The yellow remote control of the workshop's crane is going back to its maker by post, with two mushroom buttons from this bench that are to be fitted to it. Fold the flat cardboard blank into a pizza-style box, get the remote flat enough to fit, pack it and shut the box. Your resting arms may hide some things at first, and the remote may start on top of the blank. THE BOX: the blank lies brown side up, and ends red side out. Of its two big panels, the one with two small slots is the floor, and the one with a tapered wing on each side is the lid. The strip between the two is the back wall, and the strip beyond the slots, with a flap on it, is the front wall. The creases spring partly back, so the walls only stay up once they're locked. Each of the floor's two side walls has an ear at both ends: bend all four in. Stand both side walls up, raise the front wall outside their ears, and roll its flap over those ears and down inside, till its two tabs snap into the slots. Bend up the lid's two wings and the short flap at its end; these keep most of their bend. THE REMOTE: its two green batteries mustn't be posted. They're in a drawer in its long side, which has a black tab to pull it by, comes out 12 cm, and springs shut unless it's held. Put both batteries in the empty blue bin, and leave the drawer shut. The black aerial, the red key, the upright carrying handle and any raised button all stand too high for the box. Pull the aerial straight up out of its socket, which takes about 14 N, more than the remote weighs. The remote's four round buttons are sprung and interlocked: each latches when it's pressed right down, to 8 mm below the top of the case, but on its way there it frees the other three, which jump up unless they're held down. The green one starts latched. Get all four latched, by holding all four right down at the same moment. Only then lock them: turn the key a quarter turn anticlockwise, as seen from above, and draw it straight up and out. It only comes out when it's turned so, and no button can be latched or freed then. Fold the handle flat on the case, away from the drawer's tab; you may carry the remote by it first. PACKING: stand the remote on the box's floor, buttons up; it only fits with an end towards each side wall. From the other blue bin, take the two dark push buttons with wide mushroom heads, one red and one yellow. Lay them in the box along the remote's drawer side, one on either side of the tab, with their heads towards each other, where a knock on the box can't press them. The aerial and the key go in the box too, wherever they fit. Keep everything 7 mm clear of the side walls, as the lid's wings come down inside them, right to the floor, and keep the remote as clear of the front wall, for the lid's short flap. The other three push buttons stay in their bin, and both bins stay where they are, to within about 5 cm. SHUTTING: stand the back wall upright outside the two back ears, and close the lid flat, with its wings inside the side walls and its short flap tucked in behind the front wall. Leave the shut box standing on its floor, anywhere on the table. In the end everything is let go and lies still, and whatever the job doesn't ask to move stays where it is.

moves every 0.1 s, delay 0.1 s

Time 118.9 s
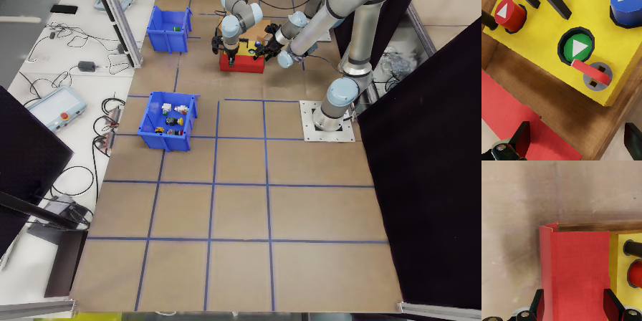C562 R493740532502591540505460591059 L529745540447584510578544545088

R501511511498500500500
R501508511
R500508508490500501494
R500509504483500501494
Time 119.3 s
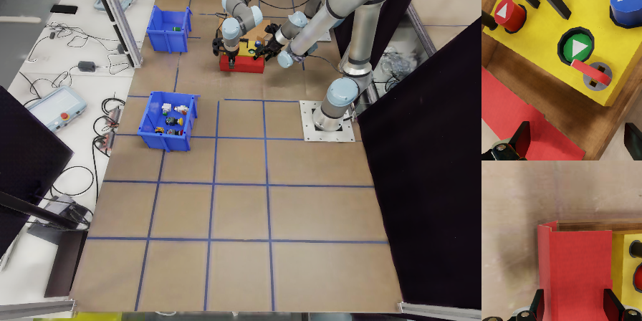C562 R493743534502592540504460592059 L529745540447584510578543545088

R500511500478500501489
R499512498476500502489
R499511498478500502493
R499511497479500502489
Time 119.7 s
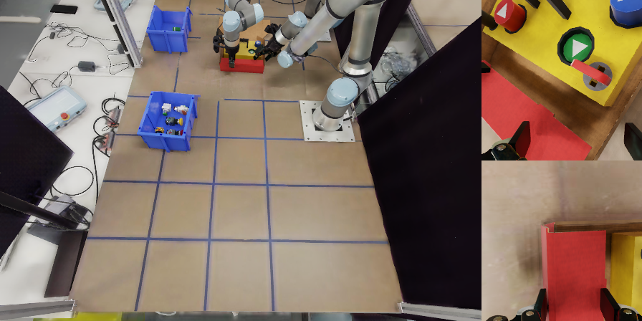C562 R493746534501598522505478597050 L529745540447584510578543545088

R499510497481500501492
R500509497483500501494
R500508497484500501494
R500506498488500501500
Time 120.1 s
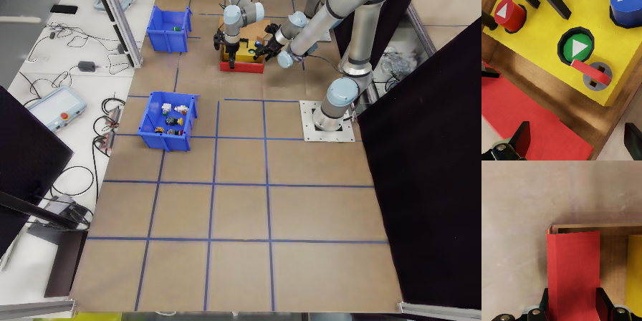C562 R493749533501600508505492600044 L529745540447584510578543545088

R500505498492500501487
R500504497496500500487
R499504497498500500487
R499504496
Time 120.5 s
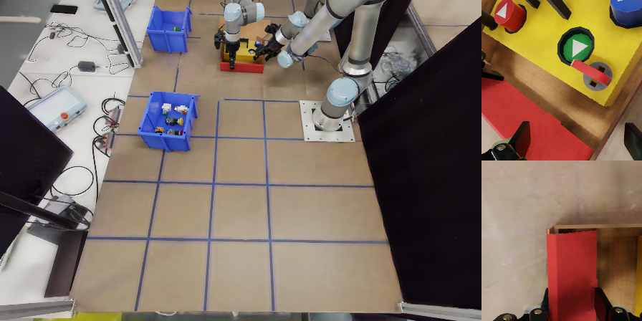C562 R493750533500600500505500600035 L529745540447584510578543545088

R499505497500500500495
R499505497
R500503497
R500502497
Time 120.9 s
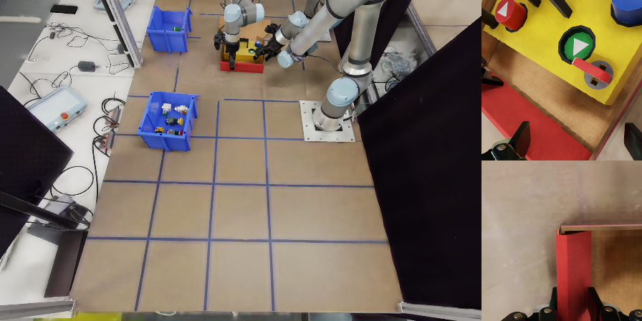C562 R493751532500600500505500600030 L529745540447584510578543545088

R500501498
R500501497500499500489
R500501497500499500489
R500502496500499500489
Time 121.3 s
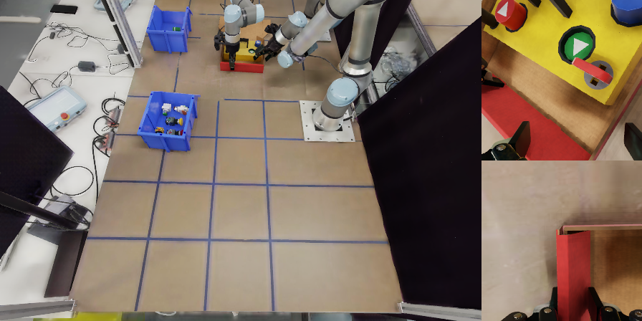C562 R493751532500600500505500600030 L529745540447584510578543545088

R500502496
R499502496500500500495
R499502496
R499501496
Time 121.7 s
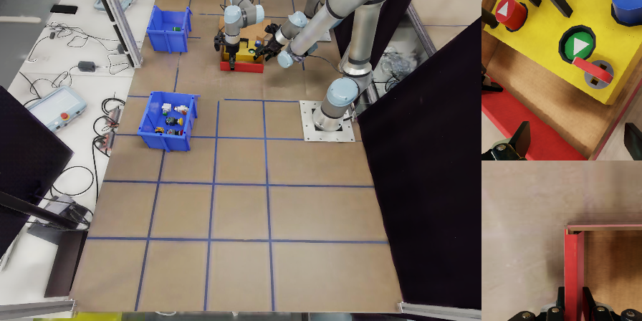C562 R493752531500600500505500600019 L529745540447584510578543545088

R500501497
R500500498
R500500497500500500481
R500500497500500500481
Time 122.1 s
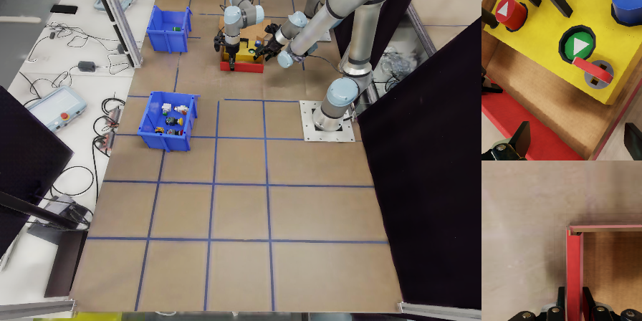C562 R493752531500600500505500600019 L529745540447584510578543545088

R500500496500500500481
R500500497
R500500498500500500488
R500500498500500500490
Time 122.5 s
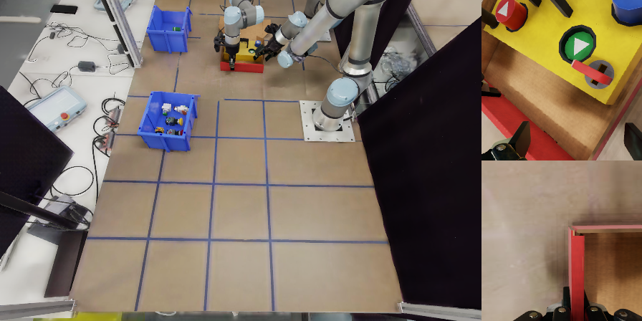C562 R493752530500600500505500600010 L529745540447584510578543545088

R500500498499500500490
R500500499499500500490
hold
hold
